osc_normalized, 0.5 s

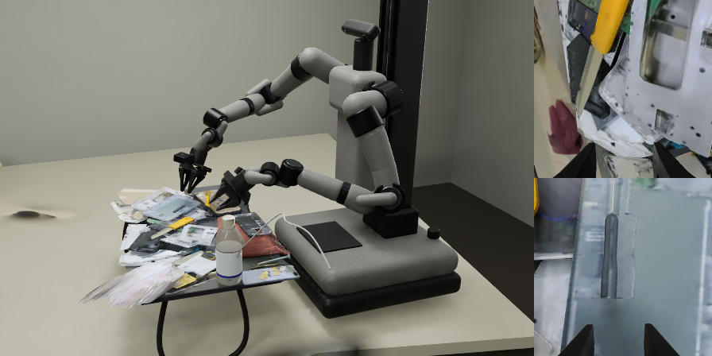R 505 -200 100, 43 24 -87, 66 -74 12, 24. L 472 40 135, 65 -38 -66, -62 24 -74, 28. Camera 921 1696 840, -32 -88 -34, -94 35 0

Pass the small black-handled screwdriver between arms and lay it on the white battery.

[0.050, 0.055, -0.096, 0.007, 0.023, -0.028, 0.48, 0.000, 0.003, -0.006, 0.007, 0.000, -0.001, 0.38]
